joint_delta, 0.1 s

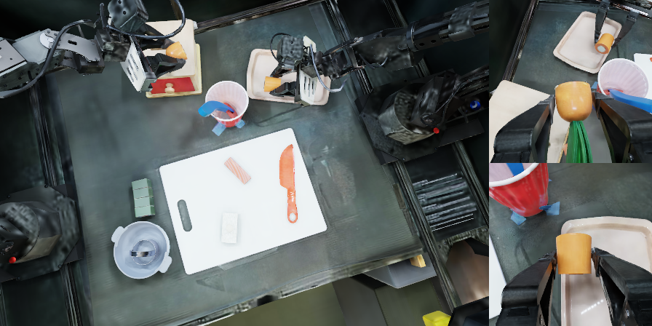R joints -39 -10 62 -62 -12 49, 175 -178 71, 27 64 -72, 93 -37 2, 36. L joints 39 2 22 119 -28 -105, 240 27 202, 13 -81 -58, -99 -16 1, 39. Camera -120 -8 723, 19 -6 -98, -29 -96 0

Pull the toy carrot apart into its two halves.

R399567471504424429464 L565570455451500562461
